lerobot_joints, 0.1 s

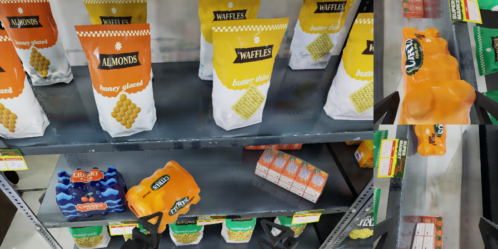R joints -4 54 56 -100 53 -28 11, 348 -193 86, 82 57 -5, 4 3 100, 100. L joints 0 -31 -33 105 -61 -12 -4, 397 118 62, 82 -51 -26, -23 11 -97, 86. Camera -14 29 869, 73 -1 -68, -4 -100 -2
{"right_j1.pos": -4.2, "right_j2.pos": 53.9, "right_j3.pos": 56.0, "right_j4.pos": -100.0, "right_j5.pos": 52.9, "right_j6.pos": -28.1, "right_j7.pos": 11.1, "right_grip.pos": 100, "left_j1.pos": 0.0, "left_j2.pos": -31.2, "left_j3.pos": -32.7, "left_j4.pos": 104.5, "left_j5.pos": -61.1, "left_j6.pos": -11.5, "left_j7.pos": -3.8, "left_grip.pos": 86}

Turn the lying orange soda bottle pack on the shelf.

{"right_j1.pos": -4.2, "right_j2.pos": 53.9, "right_j3.pos": 56.0, "right_j4.pos": -100.0, "right_j5.pos": 52.9, "right_j6.pos": -28.1, "right_j7.pos": 11.1, "right_grip.pos": 100, "left_j1.pos": -0.8, "left_j2.pos": -32.2, "left_j3.pos": -31.8, "left_j4.pos": 104.8, "left_j5.pos": -60.9, "left_j6.pos": -11.1, "left_j7.pos": -4.2, "left_grip.pos": 60}
